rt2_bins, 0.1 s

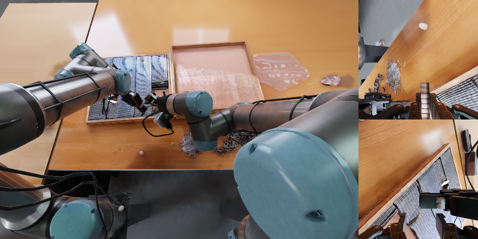R 424 147 109, 38 60 -71, 37 60 71, 48. L 419 187 92, -37 -60 -71, 37 60 -71, 16. Camera 48 24 787, 42 1 -91, -1 -100 -2

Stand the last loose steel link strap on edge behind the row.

0 128 129 127 128 128 128 115 128 127 129 128 128 128 255
